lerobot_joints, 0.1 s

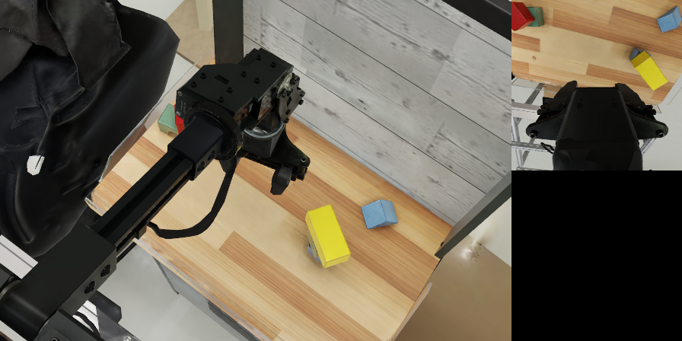R joints 1 3 15 -1 79 -11, 278 3 155, -12 -3 -99, 21 -98 1, 46. Camera 86 -132 764, 29 21 -93, 58 -82 0
{"j1.pos": 1.1, "j2.pos": 2.9, "j3.pos": 15.5, "j4.pos": -0.7, "j5.pos": 79.0, "j6.pos": -10.9, "grip.pos": 81}

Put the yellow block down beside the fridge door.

{"j1.pos": -3.0, "j2.pos": 2.5, "j3.pos": 16.7, "j4.pos": -1.0, "j5.pos": 76.6, "j6.pos": -22.3, "grip.pos": 81}
